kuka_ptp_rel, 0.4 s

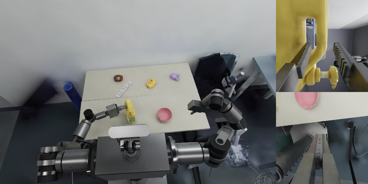R joints 161 -46 48 113 93 -114 -109, 310 -426 345, 5 23 -97, -12 -97 -23, 0. L joints -103 -100 106 -66 -90 52 10, 468 62 205, 33 -94 -1, 1 -1 100, 30. Camera -162 -32 1417, 53 -1 -85, -6 -100 -2

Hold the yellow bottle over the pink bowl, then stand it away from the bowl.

L: PTP_REL {A1 -1.38, A2 0.77, A3 3.30, A4 2.55, A5 -3.72, A6 -2.71, A7 1.97}
